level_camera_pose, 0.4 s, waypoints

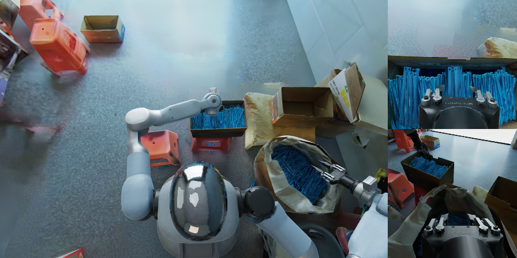R 590 978 120, -40 68 61, 83 0 55, 41. L 126 1141 475, 17 95 26, 99 -17 -5, 54. Camera 1677, -1 95 30, 100 1 0
R647745280460568561583500555041 L531785369517595526599483495054

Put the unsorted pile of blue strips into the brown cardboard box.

R647745280460568561583500555042 L529772366518595526598483495056
